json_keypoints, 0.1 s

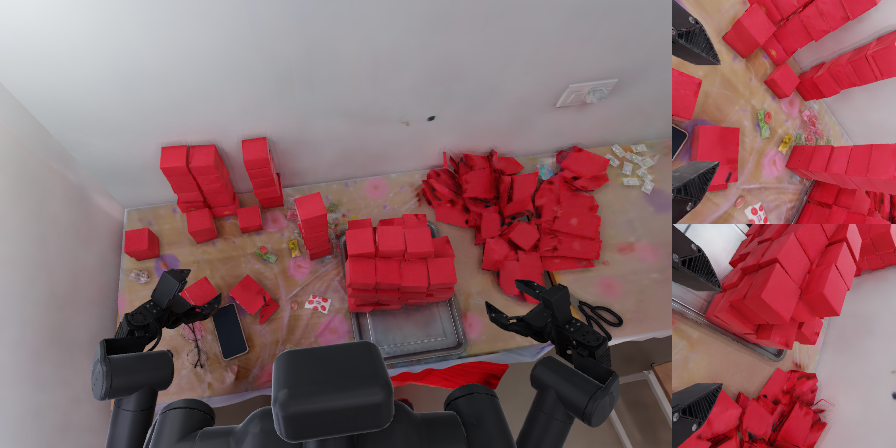R 318 -415 215, 68 40 -62, 52 -86 1, 90. L 376 302 209, 63 -36 -69, -61 -78 -15, 94. Camera 32 -22 1245, 43 0 -90, -4 -100 -2
{"right": {"points": [236.6, -462.8, 288.7, 289.8, -367.8, 214.1, 346.6, -462.2, 215.6]}, "left": {"points": [301.4, 345.7, 291.7, 341.6, 258.1, 200.2, 411.3, 346.8, 217.0]}}

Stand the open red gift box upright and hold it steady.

{"right": {"points": [193.3, -432.2, 279.2, 224.4, -334.1, 196.5, 296.0, -417.6, 197.5]}, "left": {"points": [330.2, 331.5, 293.0, 332.3, 255.1, 184.5, 429.0, 310.6, 206.8]}}
